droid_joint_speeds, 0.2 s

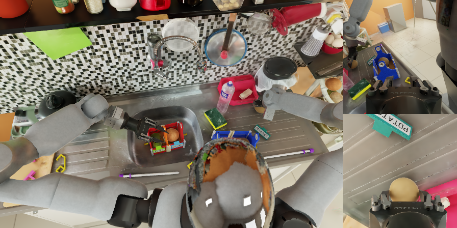R joints -127 -59 56 87 -21 12 -29, 643 -332 134, 48 -12 -87, 23 97 0, 67. L joints 58 28 -7 -120 -72 -26 59, 289 154 341, -2 -87 -49, -95 17 -26, 39. Camera -108 80 1127, 54 7 -84, 12 -99 0

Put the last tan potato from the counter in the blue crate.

[0.03, 0.01, 0.00, 0.01, 0.00, 0.01, -0.01, 0.45, 0.00, 0.00, 0.00, 0.00, 0.00, 0.00, 0.00, 0.62]
